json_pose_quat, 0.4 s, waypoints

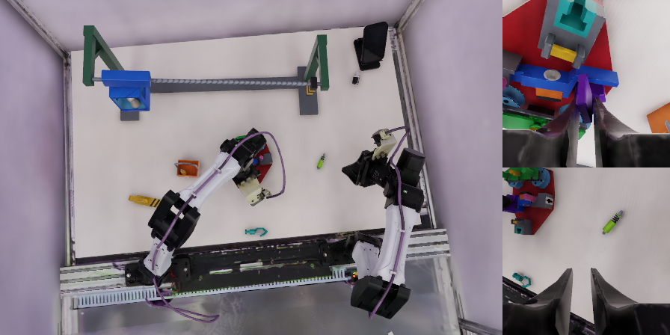R 240 -289 184, 62 49 -61, 18 -85 -49, 20. L 298 29 52, -10 -6 -99, -46 89 -1, 12. Camera 40 21 1391, 19 -3 -98, -10 -99 1
{"right": {"position": [0.240, -0.289, 0.184], "rotation": [0.272, -0.898, 0.003, -0.345], "gripper": 0.020}, "left": {"position": [0.298, 0.029, 0.052], "rotation": [0.058, 0.234, -0.970, 0.018], "gripper": 0.012}}

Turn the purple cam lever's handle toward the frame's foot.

{"right": {"position": [0.239, -0.289, 0.184], "rotation": [0.269, -0.899, 0.000, -0.345]}, "left": {"position": [0.285, 0.040, 0.055], "rotation": [0.065, 0.162, -0.985, 0.007]}}
